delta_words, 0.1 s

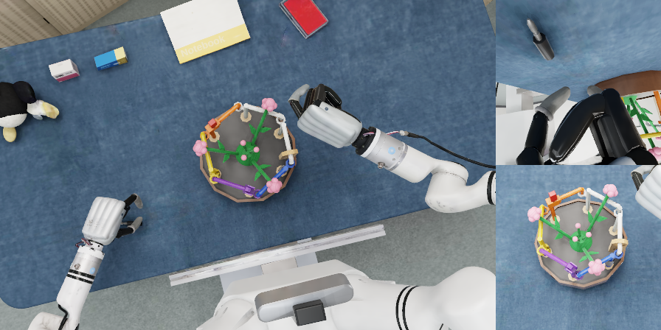R 134 713 225, -12 64 76, -98 -18 0, 21, tips -20 102 114, -37 122 138, -30 83 79, -44 83 63, -60 81 54. L -274 951 -28, 77 64 5, 5 -14 99, 22, tips 17 98 119, 42 119 139, 32 81 77, 43 81 61, 56 86 48. Camera 1008, 0 99 10, 100 0 0

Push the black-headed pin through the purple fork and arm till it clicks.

R right 0 tipaway 0 open 6t500500499i500500500 L left 16 down 7 near 10 tipnear 3 ccw 2 tipleft 2 open 6t500500499i500500500
